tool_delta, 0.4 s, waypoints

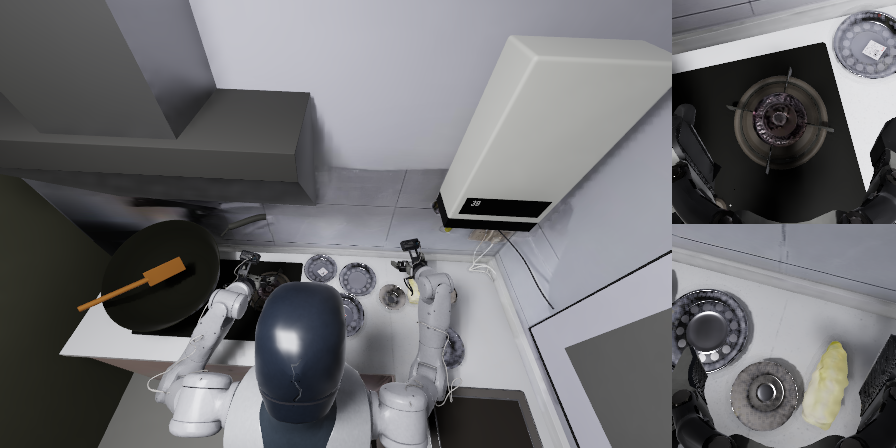R 317 948 592, -16 59 80, 98 -4 22, 121. L -282 944 518, 16 60 78, 98 3 -22, 121. Camera 1205, 2 77 64, 100 -2 0

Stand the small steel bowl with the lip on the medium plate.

R478526482492500485486
